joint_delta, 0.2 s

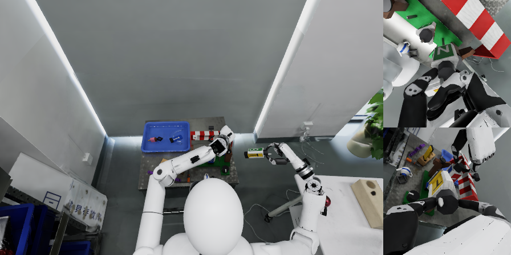R joints -21 -43 -24 -90 -15 -16 46, 453 -336 267, 27 91 -31, 79 -3 61, 28, tips -5 111 212, -5 156 204, -15 117 145, -33 120 143, -51 125 142. L joints -102 -4 -71 -67 -33 16 -60, 545 -131 226, -5 -13 -99, 66 -75 7, 27, tips 86 100 177, 88 159 181, 74 120 126, 90 121 117, 107 125 111. Camera -59 52 1117, 62 -1 -78, -1 -100 0

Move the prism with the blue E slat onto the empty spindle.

R500500500500500500500472t500499500i500500500 L523506487476488518507473t500500500
